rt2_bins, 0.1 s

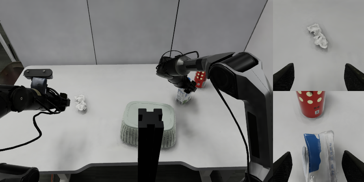R 432 -201 89, 43 -51 -74, -75 -66 1, 64. L 247 273 182, 65 -9 -76, -14 -99 0, 65. Camera -193 8 657, 72 0 -70, 1 -100 0

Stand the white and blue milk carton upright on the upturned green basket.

0 128 128 128 128 128 128 93 128 128 128 128 128 128 88
